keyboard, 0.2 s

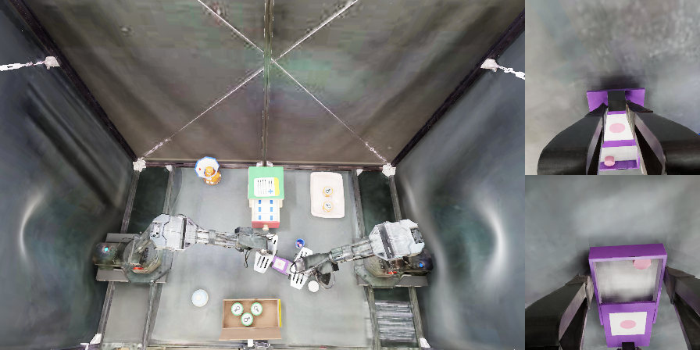R 146 1242 172, -11 99 4, -37 0 -93, 53. L 51 1227 209, 15 99 -6, 37 0 93, 14. Camera 1258, 1 90 43, 100 -1 0

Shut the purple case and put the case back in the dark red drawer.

R> x14 L> d16 s6 x14
